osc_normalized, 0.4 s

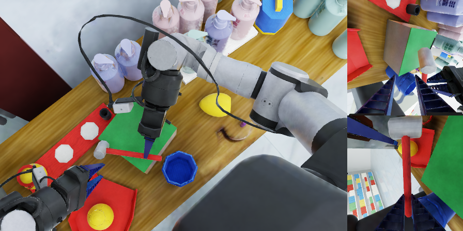R 290 -11 201, -35 73 -58, 34 -48 -81, 14. L 339 107 190, 7 -68 -73, 38 -65 65, 39. Camera 173 -1 1135, 15 -14 -98, -68 -73 0

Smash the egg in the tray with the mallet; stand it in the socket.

[-0.004, 0.045, -0.024, 0.011, -0.018, 0.058, 1.00, -0.033, -0.068, 0.081, -0.120, 0.056, 0.048, 0.26]
